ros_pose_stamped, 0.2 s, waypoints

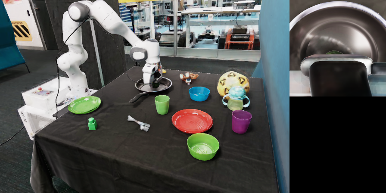R 530 120 35, -1 -1 -100, -5 -100 1, 59. Camera 1008 -912 554, -42 78 -47, 90 44 -7
pose: {position: {x: 0.5303, y: 0.1203, z: 0.0354}, orientation: {x: 1.000, y: -0.024, z: -0.004, w: 0.003}}
gripper: {position: 0.0595}

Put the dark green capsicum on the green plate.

pose: {position: {x: 0.5129, y: 0.1046, z: 0.0866}, orientation: {x: 1.000, y: -0.024, z: 0.000, w: 0.002}}
gripper: {position: 0.0191}
